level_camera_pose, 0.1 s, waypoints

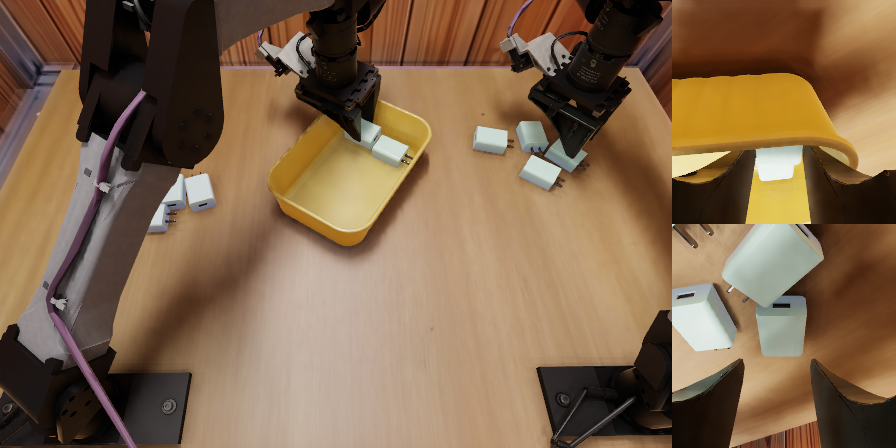R 369 454 422, 1 100 -1, 72 0 69, 50. L 40 467 462, 6 99 10, 52 -12 85, 35. Camera 504, 1 86 51, 100 -1 0
R592613356501600499572500569050 L510617366506599510552488585035

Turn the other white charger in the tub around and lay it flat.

L510617365505599510554489584021
